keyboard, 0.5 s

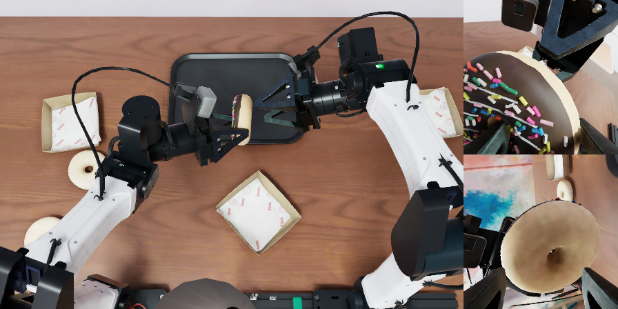R 69 643 340, -93 36 -2, 36 93 -6, 55. L 14 653 309, 94 16 31, 35 -49 -80, 44. Camera 890, 1 93 36, 100 -1 0

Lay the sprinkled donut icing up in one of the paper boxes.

R> d18 w8 i1 e3 L> a48 f9 w5 i2 e2 j11 x5
